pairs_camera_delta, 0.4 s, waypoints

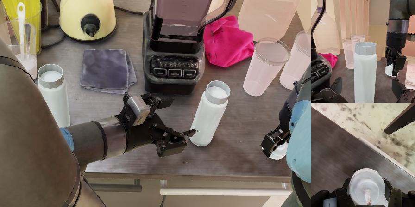R 300 108 927, -12 61 79, -81 41 -43, 59. L 59 30 818, 79 -18 58, 51 72 -47, 87. Camera 801, 12 -61 -79

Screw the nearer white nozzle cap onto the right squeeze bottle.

R: position x=-62 y=-104 z=-74 rotation rx=+0.2 ry=+0.1 rz=+0.0 grip=-40 | L: position x=+0 y=+0 z=+0 rotation rx=+0.0 ry=+0.0 rz=-0.1
